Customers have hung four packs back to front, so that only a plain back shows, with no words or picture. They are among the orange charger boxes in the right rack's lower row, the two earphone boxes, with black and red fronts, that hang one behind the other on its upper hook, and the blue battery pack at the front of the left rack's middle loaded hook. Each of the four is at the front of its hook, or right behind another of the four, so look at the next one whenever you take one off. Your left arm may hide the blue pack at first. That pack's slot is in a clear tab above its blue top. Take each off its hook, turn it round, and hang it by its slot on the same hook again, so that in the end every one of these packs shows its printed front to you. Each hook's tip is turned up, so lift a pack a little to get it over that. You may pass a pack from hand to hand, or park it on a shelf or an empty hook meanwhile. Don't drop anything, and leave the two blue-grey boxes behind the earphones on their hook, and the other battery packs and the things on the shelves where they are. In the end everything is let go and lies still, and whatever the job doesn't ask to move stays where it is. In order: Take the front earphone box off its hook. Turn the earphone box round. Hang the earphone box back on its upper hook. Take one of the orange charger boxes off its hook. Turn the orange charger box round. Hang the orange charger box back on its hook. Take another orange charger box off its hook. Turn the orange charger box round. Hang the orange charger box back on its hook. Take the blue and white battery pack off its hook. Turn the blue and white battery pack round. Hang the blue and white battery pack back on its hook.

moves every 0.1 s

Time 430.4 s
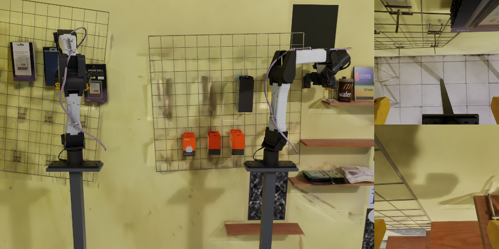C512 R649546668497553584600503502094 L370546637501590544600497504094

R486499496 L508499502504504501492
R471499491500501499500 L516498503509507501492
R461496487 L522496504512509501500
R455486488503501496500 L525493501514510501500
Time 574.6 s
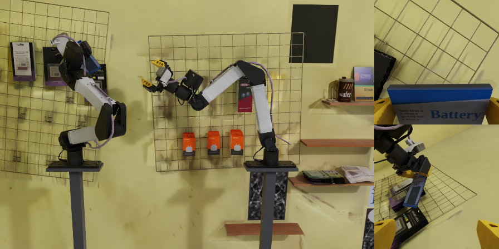C512 R453521611415448511553421530074 L375499630492460591590458490080

L476511512483488514490
L473513513482491516490
L474514514481494518490
L473514514481498519490
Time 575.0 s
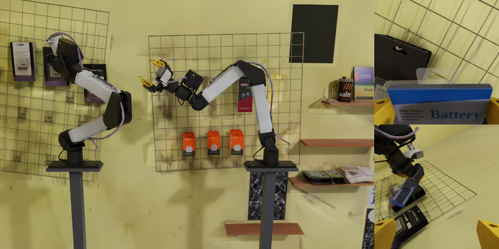C512 R453521611415448511553421530074 L363506635482479596594466510080

L473512514481501521490
L483505509486503518490
L483503509487507519490
L481501508487510521490
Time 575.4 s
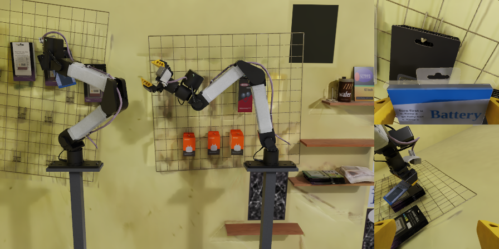C512 R453521611415448511553421530074 L352510639483494598596479515079

L487499506490509518490
L486500507491511517490
L489497506492513518490
L493491504495511517490
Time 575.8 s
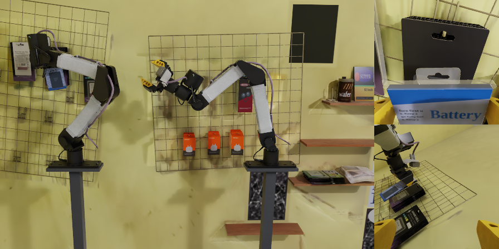C512 R453521611415448511553421530074 L343514642491506599599488510079

L500490509499508515490
L507487513501506511490
L510483514501504508490
L506486514501502505490
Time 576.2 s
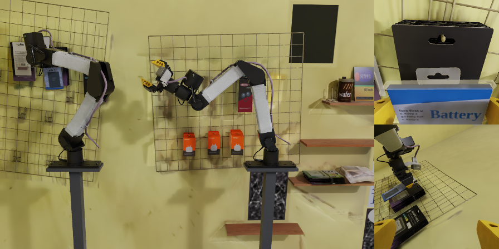C512 R453521611415448511553421530074 L343513646497507600600495503079

L503488510501500504490
L501489508501499503490
L501488507501499503490
L502485507502499503490
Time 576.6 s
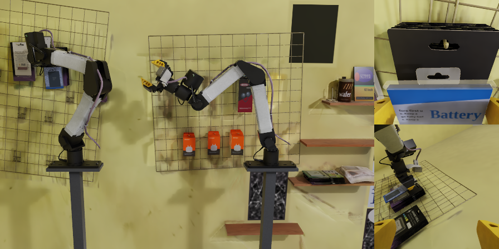C512 R453521611415448511553421530074 L342513649496507600600496504079

L503484507502500503490
L503485508
L503487505
L503489502
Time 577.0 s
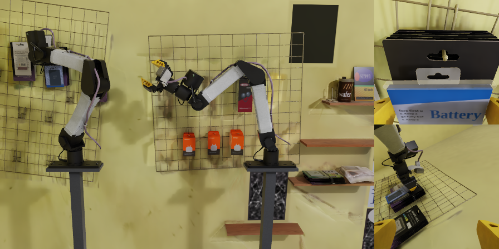C512 R453521611415448511553421530074 L342511651497507600600496504079

L503489500
L504489500
L505489500
L505489500
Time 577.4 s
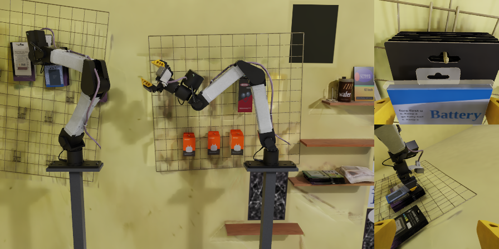C512 R453521611415448511553421530074 L342510651496507600600497504079

L504491500
L503494500
L502497500
hold
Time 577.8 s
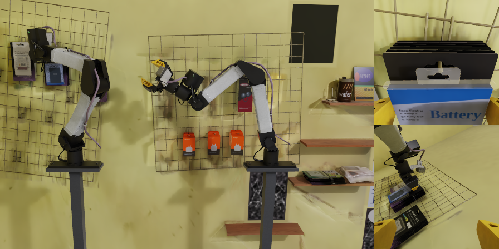C512 R453521611415448511553421530074 L343509651497506600600498504079

hold
hold
L501500503
L500500506
L499500505
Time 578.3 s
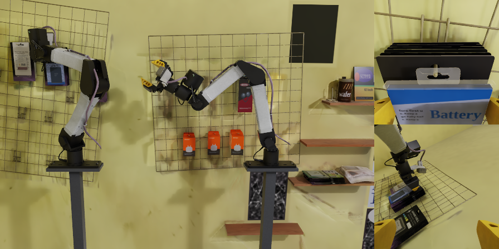C512 R453521611415448511553421530074 L344508652498506600600498502079

L497500506
L496500507
L496500509
L496501506
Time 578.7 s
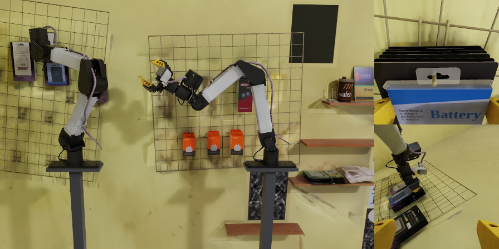C512 R453521611415448511553421530074 L344508655498506600600498502079

L496501503
L497501501
L497501501
L498501501
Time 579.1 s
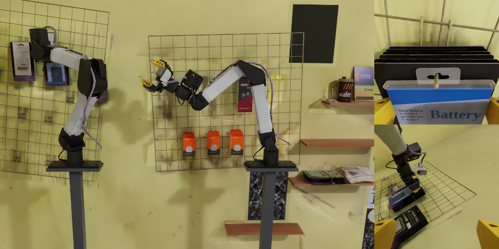C512 R453521611415448511553421530074 L343508655497506600600498503079

L498501501
L498501501
L498501501
hold
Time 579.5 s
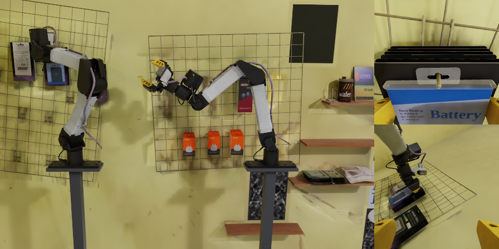C512 R453521611415448511553421530074 L343508655497506600600498503079

hold
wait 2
L500502500
L500505500
L500505500500500500514
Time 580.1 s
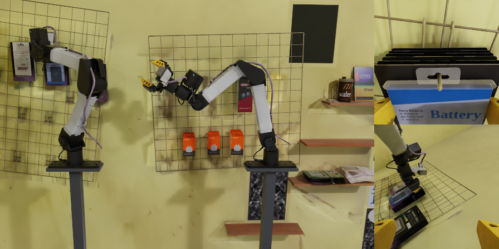C512 R453521611415448511553421530074 L343508655497505600600499503081

L500507500499500499514
L500508500499500498510
L500508500
L500508499
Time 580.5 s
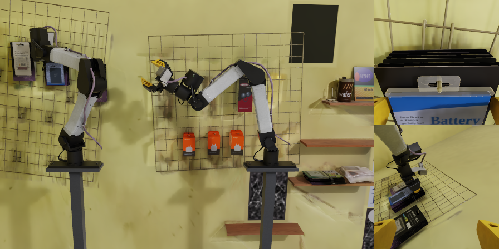C512 R453521611415448511553421530074 L343507655496505600600500504092

L501508499
L501507489
L501506479
L502504480
L505502481
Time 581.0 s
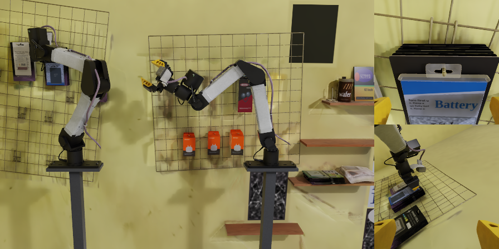C512 R453521611415448511553421530074 L342508650494505600600498506092

L505503482499504500500
L504502482499503500500
L506499484500504501500
L508496489501504503500
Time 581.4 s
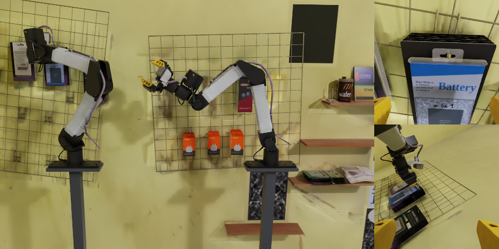C512 R453521611415448511553421530074 L341509645494506600600495507092

L508494490501504503500
L507494491500504503500
L506493490500503503500
L506489489501503504500
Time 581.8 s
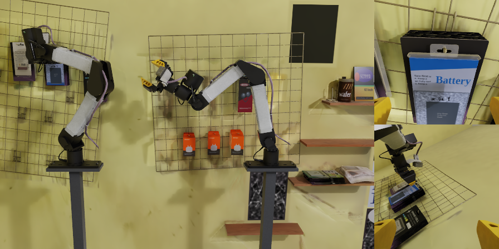C512 R453521611415448511553421530074 L342509643495507600600495506092

L505489489501503504500
L505491492501503504500
L505492495501503504500
L504493497501502503500
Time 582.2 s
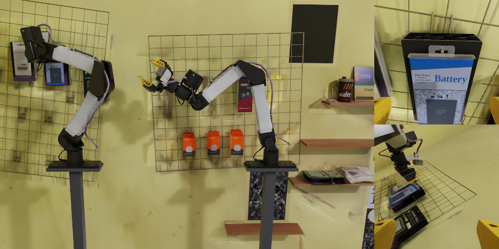C512 R453521611415448511553421530074 L343508641495507600600496505092

L503493497501502503500
L502494498501502503500
L502494498501502502500
L502495498
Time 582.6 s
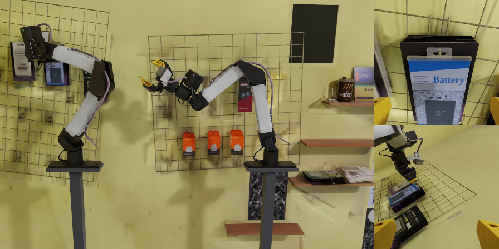C512 R453521611415448511553421530074 L344507640496506600600497504092

L502496499
L501498499
hold
hold
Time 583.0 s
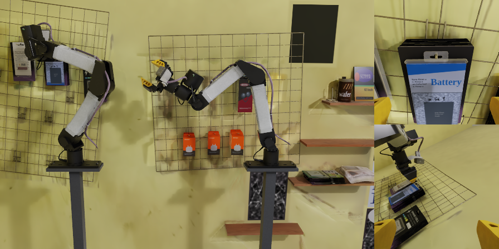C512 R453521611415448511553421530074 L344506640497505600600499503092

hold
hold
hold
hold
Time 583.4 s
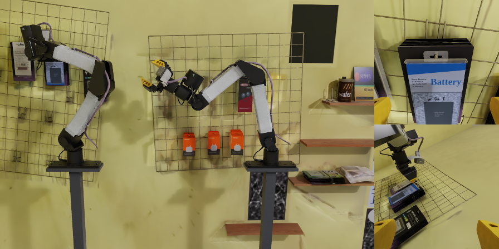C512 R453521611415448511553421530074 L344506640497505600600499503092

hold
hold
hold
hold
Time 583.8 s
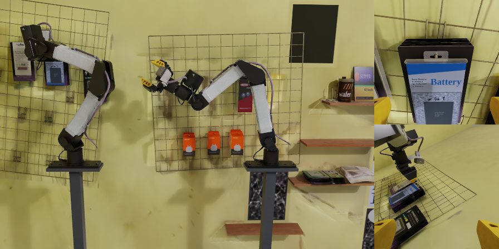C512 R453521611415448511553421530074 L344506640497505600600498503092

hold
hold
hold
hold
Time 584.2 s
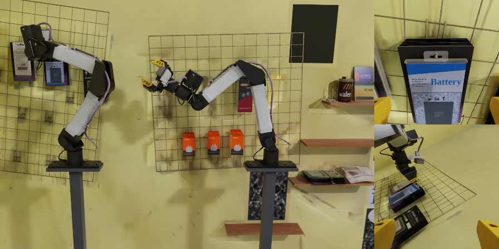C512 R453521611415448511553421530074 L344506640497505600600498503092

done
